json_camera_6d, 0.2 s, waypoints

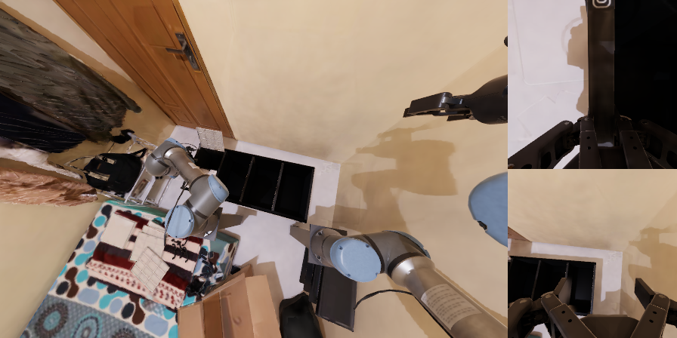R 420 -132 346, 16 -17 97, 98 15 -14, 88. L -607 -90 1477, 11 17 98, 96 22 -15, 23. Camera 1598, -10 -33 -94
{"right": {"position": [0.420, -0.132, 0.346], "rotation": [0.119, -0.974, -0.191, 0.979, 0.147, -0.140], "gripper": 0.088}, "left": {"position": [-0.607, -0.090, 1.477], "rotation": [0.243, -0.960, 0.136, 0.964, 0.223, -0.148], "gripper": 0.023}}

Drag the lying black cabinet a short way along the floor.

{"right": {"position": [0.420, -0.132, 0.346], "rotation": [0.119, -0.974, -0.191, 0.979, 0.147, -0.140], "gripper": 0.088}, "left": {"position": [-0.605, -0.086, 1.502], "rotation": [0.246, -0.960, 0.132, 0.960, 0.223, -0.173], "gripper": 0.000}}
